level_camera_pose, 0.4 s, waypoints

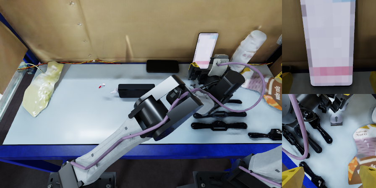R 424 354 307, -29 93 22, 65 2 76, 69. L 276 493 460, -1 10 99, 100 2 1, 94. Camera 562, 0 84 54, 100 0 0
R606589327471593522565502576069 L569623365499510599600502501094

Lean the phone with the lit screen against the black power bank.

R606589327471593522565502576070 L569622376499509600600500501094
